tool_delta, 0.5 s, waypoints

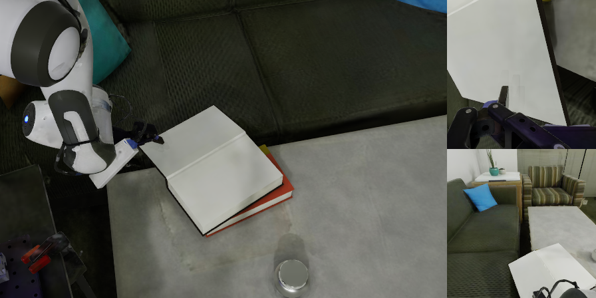R -184 1036 693, 61 75 26, -69 66 -30, 89. Camera 1093, 0 83 56, 100 0 0

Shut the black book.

R501478531501500501500
